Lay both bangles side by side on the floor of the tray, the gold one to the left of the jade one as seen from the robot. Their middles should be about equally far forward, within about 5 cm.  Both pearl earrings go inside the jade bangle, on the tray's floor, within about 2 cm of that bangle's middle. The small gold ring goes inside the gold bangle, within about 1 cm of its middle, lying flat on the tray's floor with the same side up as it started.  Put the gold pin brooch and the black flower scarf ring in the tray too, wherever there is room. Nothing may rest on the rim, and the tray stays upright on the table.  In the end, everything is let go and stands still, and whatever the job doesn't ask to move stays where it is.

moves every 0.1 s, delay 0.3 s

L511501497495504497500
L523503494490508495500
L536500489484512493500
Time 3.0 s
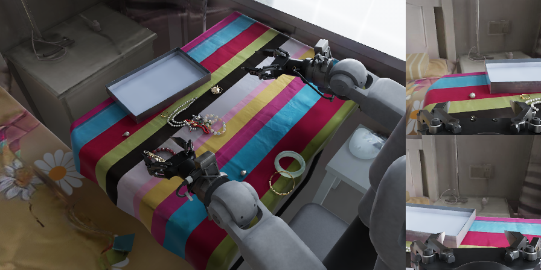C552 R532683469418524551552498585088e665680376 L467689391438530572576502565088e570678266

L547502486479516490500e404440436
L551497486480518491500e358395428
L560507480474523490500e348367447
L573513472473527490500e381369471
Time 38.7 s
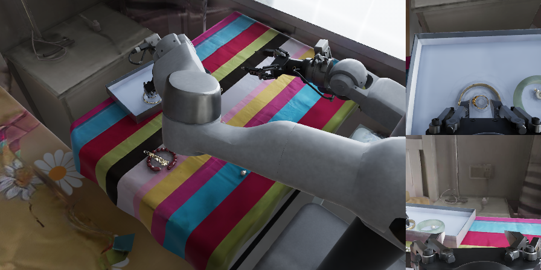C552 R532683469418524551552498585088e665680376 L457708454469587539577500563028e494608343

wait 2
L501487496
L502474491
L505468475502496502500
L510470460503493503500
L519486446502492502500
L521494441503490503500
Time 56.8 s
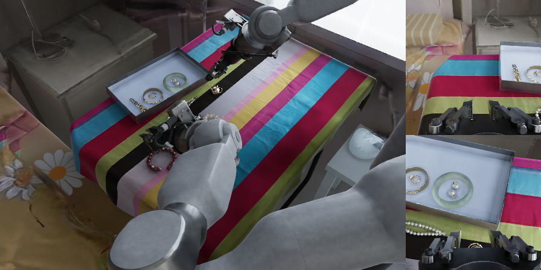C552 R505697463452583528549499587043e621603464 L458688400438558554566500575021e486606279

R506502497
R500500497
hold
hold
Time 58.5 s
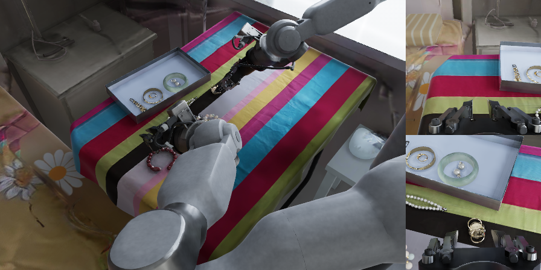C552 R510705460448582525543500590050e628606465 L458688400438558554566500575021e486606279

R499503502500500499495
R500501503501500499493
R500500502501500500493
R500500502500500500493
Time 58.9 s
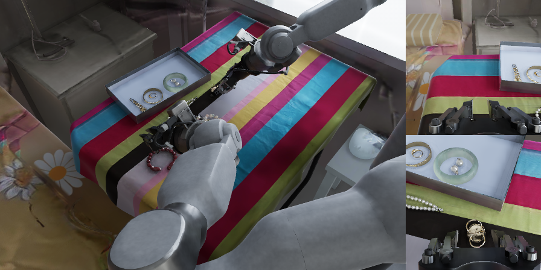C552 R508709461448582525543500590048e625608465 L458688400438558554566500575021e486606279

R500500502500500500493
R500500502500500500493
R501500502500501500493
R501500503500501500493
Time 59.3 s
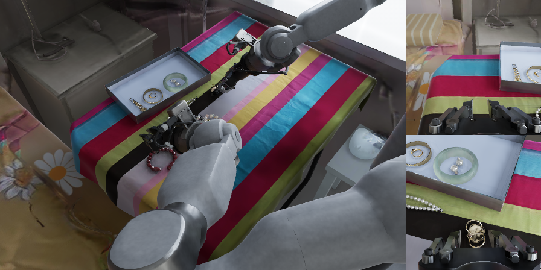C552 R508709461448582525542499591039e625608464 L458688400438558554566500575021e486606279

R501500502500500500493
R500500502500500500493
R500500502501500500493
R500500502501500500493
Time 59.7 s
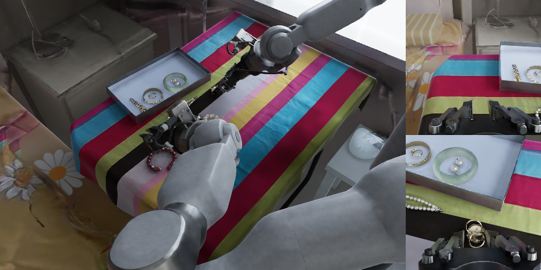C552 R508709461448582525543500590030e625608464 L458688400438558554566500575021e486606279

R500500501500500500495
R501501500500500499495
R501501500500500499506
R500500501
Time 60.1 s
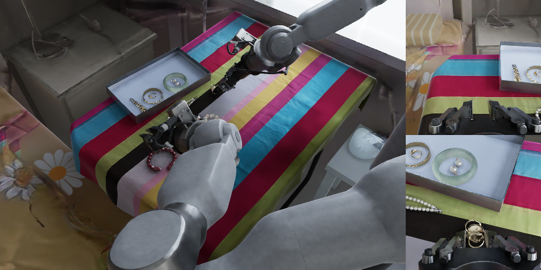C552 R508709462448581525543499590026e625608465 L458688400438558554566500575021e486606279

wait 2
R499486502
R499473502
R489462508
R482463513500501501500
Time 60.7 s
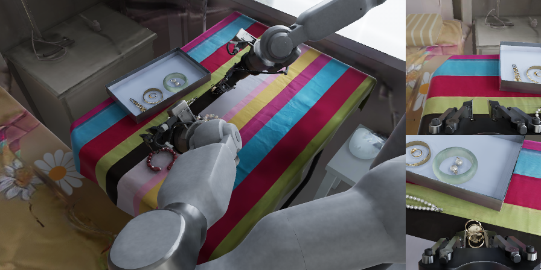C552 R508709461449582525543499590026e625608465 L458688400438558554566500575021e486606279

R466476527501503501500
R456490537501504501500
R451499543500505500500
R451501548501505500500
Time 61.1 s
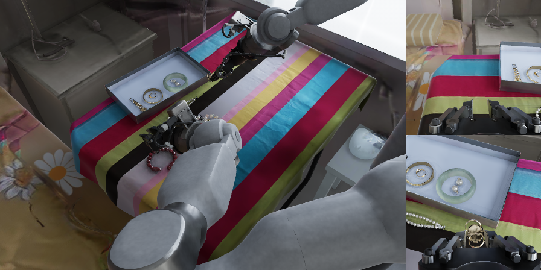C552 R503697465449582525543500590026e623603465 L458688400438558554566500575021e486606279

R456502544501505500500
R463502541501505500500
R474501530501504500500
R483500522501503500500
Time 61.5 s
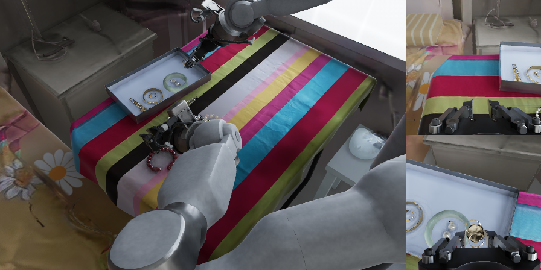C552 R485696477449582527546500589026e608604461 L458688400438558554566500575021e486606279

R493501513
R499500506e496495498
R501501503e499495500
R499499501
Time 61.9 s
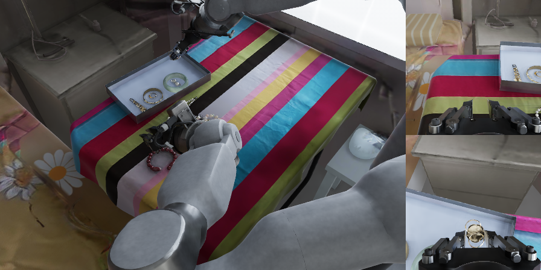C552 R473696488451582530550499586026e595606455 L458688400438558554566500575021e486606279

R499498500
hold
hold
hold
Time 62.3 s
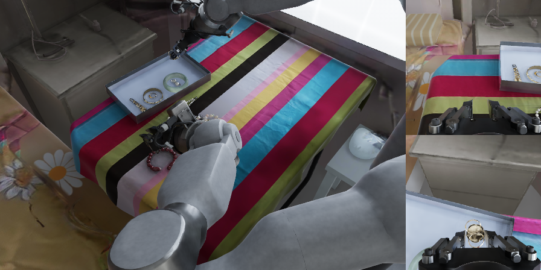C552 R473697489451582530551499586026e594605454 L458688400438558554566500575021e486606279

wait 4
R498511502
R497521503
R498529502
R498528503
R498521503
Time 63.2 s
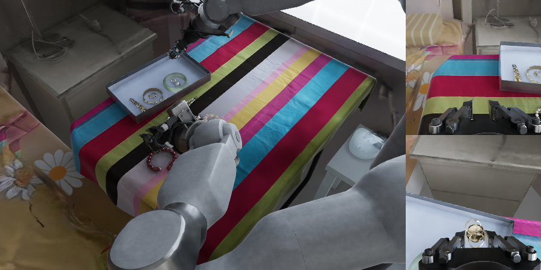C552 R472698489451582530550499586026e593606454 L458688400438558554566500575021e486606279

R499515503
R499507502500500500514
R500503501500500500509e497497499
R500501500500500500506e498496499
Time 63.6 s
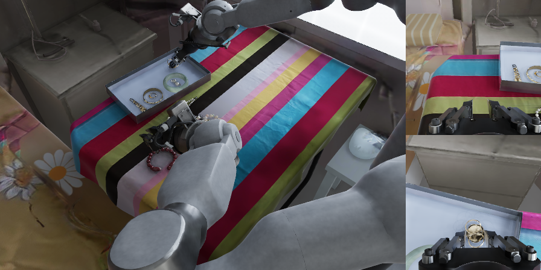C552 R471707490451582530550499586026e590611451 L458688400438558554566500575021e486606279

hold
hold
hold
hold
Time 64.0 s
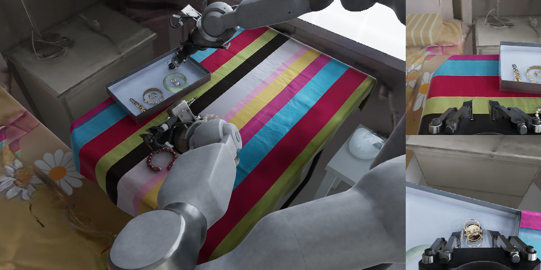C552 R471709491451582530551499586036e589611450 L458688400438558554566500575021e486606279

hold
hold
hold
R505490495
R510480490
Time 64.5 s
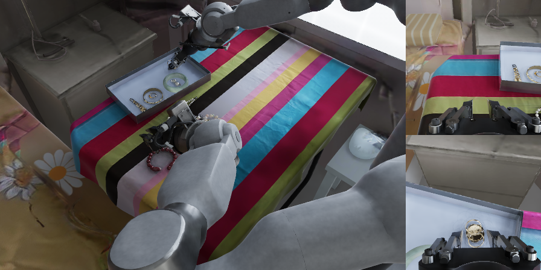C552 R471709490451582530550499586036e590610451 L458688400438558554566500575021e486606279

R517467479500500501505
R522461469499499501505
R528466458499498500522
R532472453500498500520
R531483453499498500529
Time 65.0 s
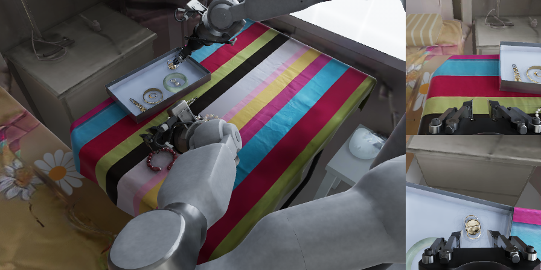C552 R477700486451582531552499585038e597605456 L458688400438558554566500575021e486606279

R527487460499498500519
R519491472500498500517
R513493480500499500509
R507496490500500500505
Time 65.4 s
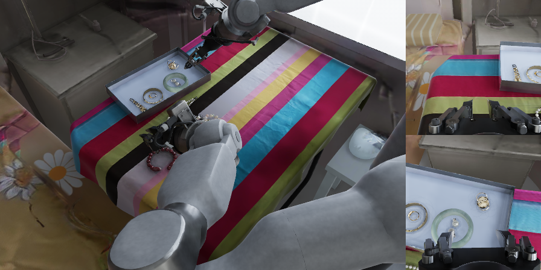C552 R489690471451582530552499586067e610598462 L458688400438558554566500575021e486606279

R502498497
hold
hold
hold
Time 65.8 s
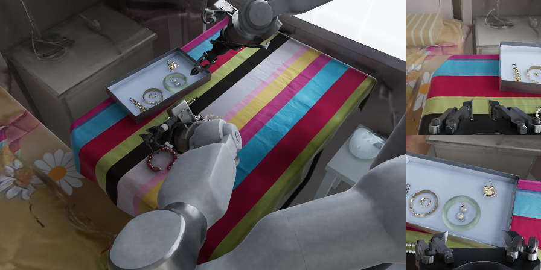C552 R494688465451582530551499586079e614597463 L458688400438558554566500575021e486606279

hold
hold
hold
hold
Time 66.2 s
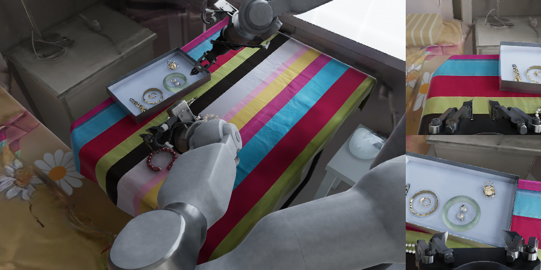C552 R494688465451582530551499586079e614597463 L458688400438558554566500575021e486606279

hold
hold
hold
hold
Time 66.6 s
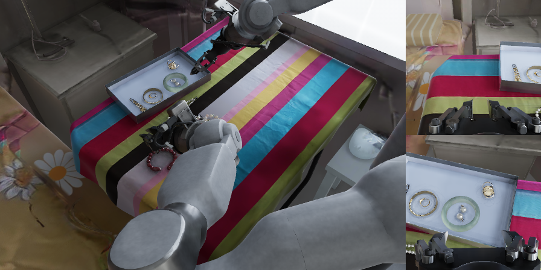C552 R494688465451582530551499586079e614597463 L458688400438558554566500575021e486606279

hold
hold
hold
hold
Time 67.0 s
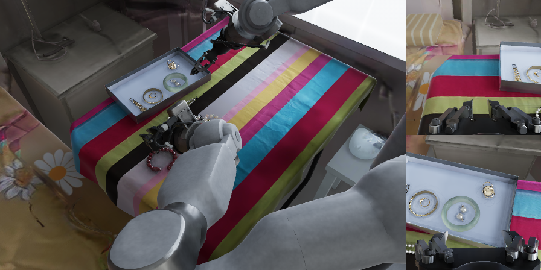C552 R494687465451582530551499586079e614597463 L458688400438558554566500575021e486606279

done
